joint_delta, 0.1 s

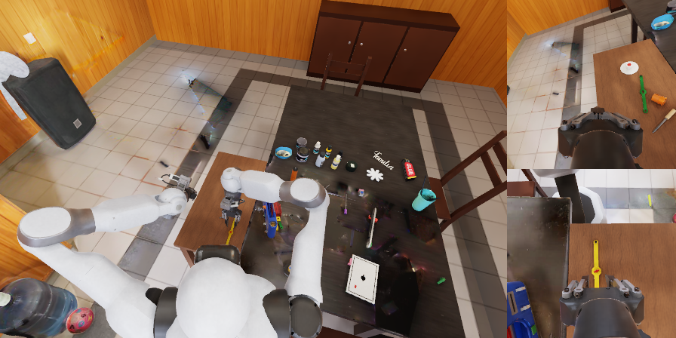R joints -136 -80 90 79 28 20 -73, 429 25 48, -24 7 -97, 24 97 0, 35. L joints -77 -40 114 -121 -128 22 -43, 553 212 183, 69 -2 -73, -29 -93 -25, 0. Camera -119 -62 1162, 63 -1 -77, 1 -100 2

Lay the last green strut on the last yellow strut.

R548511472502502517483501
